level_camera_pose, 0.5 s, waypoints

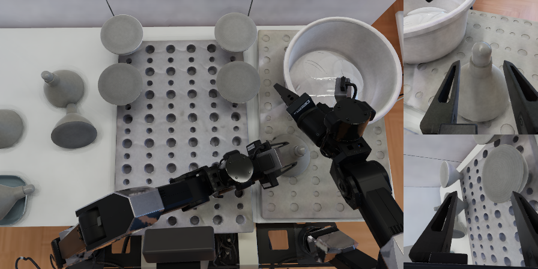R 182 639 222, -47 45 76, 52 84 -18, 56. L 206 711 97, 90 25 35, 36 1 -93, 46. Camera 868, 1 98 20, 100 -1 0
R545660305453545576552584482056 L551678274590525535536501407046

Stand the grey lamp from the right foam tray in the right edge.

R545660305453545576552584482057 L560681277590526535536501407046
